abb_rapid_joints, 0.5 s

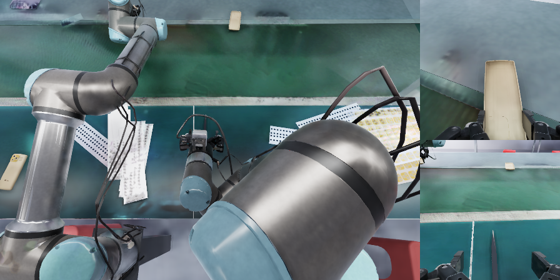R joints 132 -59 138 -214 -125 -150, 400 28 79, 82 -4 -58, -5 -100 0, 87. L joints 84 -15 30 -142 -72 157, 1037 419 43, 59 25 -76, 40 -92 1, 52. Camera 76 0 769, 39 1 -92, 1 -100 -1
T_ROB_R: MoveAbsJ [131.8,-59.0,138.0,-214.2,-124.8,-150.2], vmax, fine, tool0;
T_ROB_R: g_MoveTo 87.5;
T_ROB_L: MoveAbsJ [84.1,-14.7,29.9,-141.5,-71.6,156.9], vmax, fine, tool0;
T_ROB_L: g_MoveTo 52.2;

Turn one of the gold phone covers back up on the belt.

T_ROB_R: MoveAbsJ [131.8,-60.5,138.1,-212.9,-124.7,-150.2], vmax, fine, tool0;
T_ROB_R: g_MoveTo 87.2;
T_ROB_L: MoveAbsJ [84.1,-14.6,29.8,-141.4,-71.6,156.9], vmax, fine, tool0;
T_ROB_L: g_MoveTo 12.1;
